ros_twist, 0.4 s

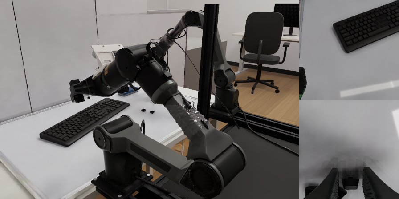R 343 -283 28, -2 0 -100, -35 -94 1, 24. L 103 291 253, 83 -10 -55, -15 -99 -5, 100. Camera -427 667 480, 61 -70 -36, -75 -66 0

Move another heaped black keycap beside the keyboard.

right_twist: {linear: {x: -0.001, y: 0.000, z: -0.009}, angular: {x: 0.00, y: 0.02, z: 0.00}}
right_gripper: {position: 0.024}
left_twist: {linear: {x: 0.000, y: 0.000, z: 0.000}, angular: {x: 0.00, y: 0.00, z: 0.00}}
left_gripper: {position: 0.100}
